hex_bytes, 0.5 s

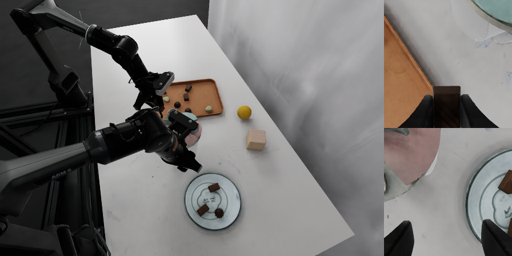R -32 516 254, 19 96 21, 81 -3 -59, 53. L -119 550 479, 32 94 -12, -40 2 -91, 19. Camera 681, 0 82 57, 100 0 0

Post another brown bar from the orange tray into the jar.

7F7A1799493D7F53B5752A11A6E6777DE88B96DEBC
